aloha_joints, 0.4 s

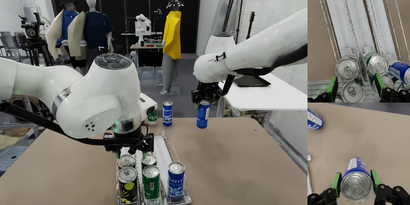R joints 4 13 10 -105 -4 133 8, 665 -242 172, 27 5 -96, 19 -98 0, 53. L joints -14 -27 -38 -142 -2 132 -48, 321 55 174, 33 1 -95, -1 -100 -1, 69. Camera -153 -26 581, 90 2 -43, 1 -100 -2
[-0.246, -0.469, -0.660, -2.474, -0.027, 2.309, -0.846, 0.85, 0.078, 0.221, 0.177, -1.824, -0.077, 2.318, 0.133, 0.65]

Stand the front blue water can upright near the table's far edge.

[-0.223, -0.421, -0.765, -2.390, -0.032, 2.231, -1.025, 0.85, 0.069, 0.341, 0.161, -1.709, -0.087, 2.321, 0.104, 0.40]
